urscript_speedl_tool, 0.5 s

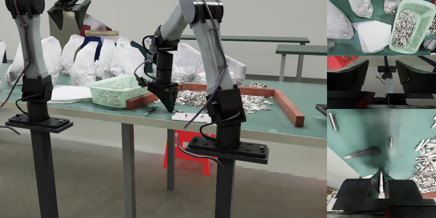R 22 326 1122, -7 100 5, 56 0 83, 4. L -359 40 1280, 16 88 44, 94 1 -35, 87. Camera 340, 0 28 96, 100 0 0

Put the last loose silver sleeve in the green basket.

speedl(in_tool([0.144, 0.000, -0.142, -0.01, 0.44, 0.05]), a=5) # right
rq_move(255) # right
speedl(in_tool([0.000, 0.000, 0.000, 0.00, 0.00, 0.00]), a=5) # left
rq_move(0) # left
